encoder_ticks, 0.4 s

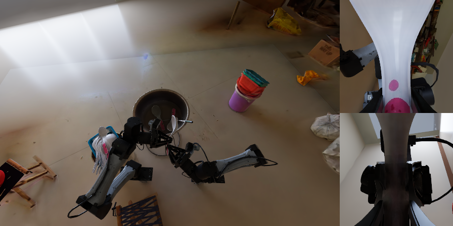R joints 108 36 24 32 57 82, 70 16 713, 65 74 19, 1 23 -97, 25. L joints -23 41 52 -36 64 -68, 107 18 713, 0 -98 -18, 0 -18 98, 24. Camera -133 8 1352, 52 2 -85, 3 -100 0
3274,2459,2317,2413,2698,2977,25,1783,2511,2639,1642,2778,1276,24

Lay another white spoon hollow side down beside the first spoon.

3297,2449,2305,2432,2719,2960,0,1812,2510,2646,1617,2807,1299,48
